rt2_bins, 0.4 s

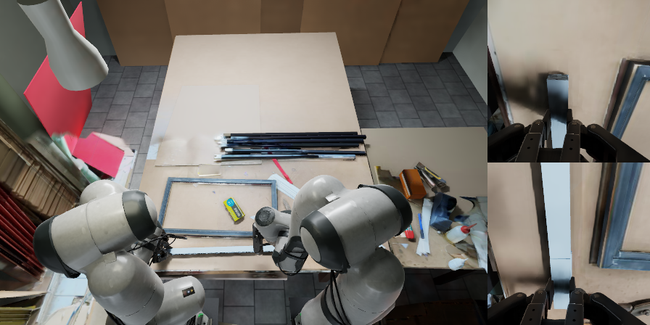R 267 -143 18, 0 -27 -96, 100 1 0, 23. L 257 343 19, 0 -30 -95, 100 1 0, 24. Camera -87 2 1205, 55 2 -83, 0 -100 -2

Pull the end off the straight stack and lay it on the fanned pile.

0 128 121 144 128 128 128 255 128 128 128 129 128 128 255
